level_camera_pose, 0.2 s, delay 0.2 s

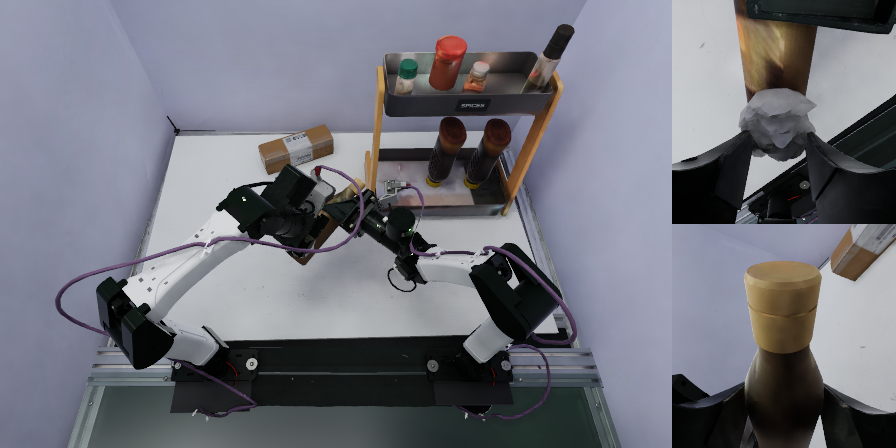R -7 758 487, -72 4 69, 26 94 22, 59. L -76 745 399, 33 85 40, 77 1 -64, 49. Camera 949, 0 86 51, 100 0 0
R498690372428504569526594522059 L481686350533585540577501436049

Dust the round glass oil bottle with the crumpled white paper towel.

R497689370425503566525594523019 L484678352532587537576500435006
